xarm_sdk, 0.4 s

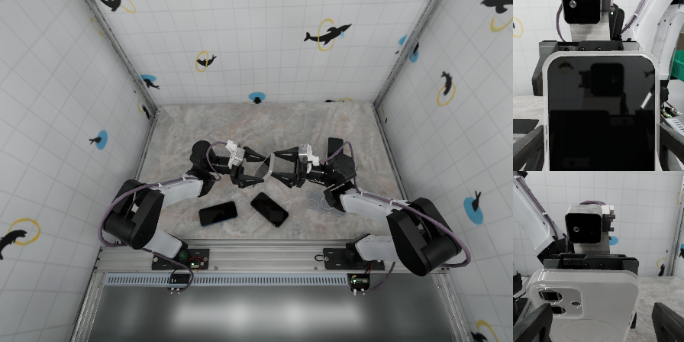R 237 -33 264, 15 98 13, 99 -16 3, 69. L 233 8 240, -16 -99 2, -99 16 -1, 75. Camera -120 2 852, 49 3 -87, 0 -100 -4
right.set_servo_cartesian([237.4, -33.4, 264.0, 12.5, -82.1, -111.6])
right.set_gripper_position(630)
left.set_servo_cartesian([233.0, 7.7, 240.1, -20.1, -88.7, 100.7])
left.set_gripper_position(682)

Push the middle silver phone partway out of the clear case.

right.set_servo_cartesian([241.9, -29.5, 262.9, 9.5, -82.8, -109.5])
right.set_gripper_position(640)
left.set_servo_cartesian([233.0, 7.7, 240.0, -19.3, -88.7, 99.9])
left.set_gripper_position(316)
